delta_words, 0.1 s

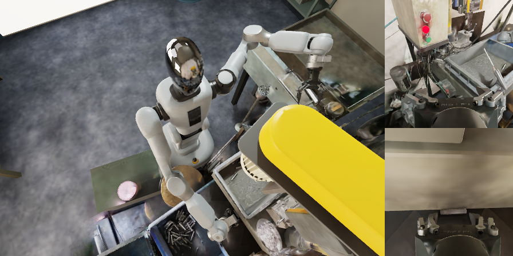R 285 1395 -77, 51 84 21, 50 -8 -86, 66. L 624 919 491, -2 58 -81, -100 2 5, 102. Camera 1212, 0 93 36, 100 0 0

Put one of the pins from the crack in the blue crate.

R right 1 away 1 tipaway 0 close 39
